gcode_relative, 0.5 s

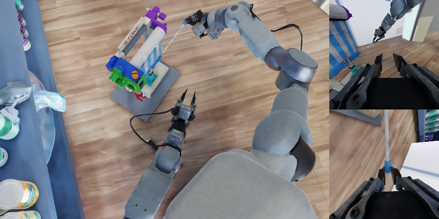R 578 -585 168, 69 12 -71, 70 12 70, 17. L 328 -324 241, 43 -89 -18, -90 -42 -5, 30. Camera 116 44 1433, 19 -20 -96, -72 -69 0

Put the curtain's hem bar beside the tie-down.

T1 G91 G1 X-0.7 Y12.5 Z-1.0 A-0.4 B0.8 C0.0 S0.0
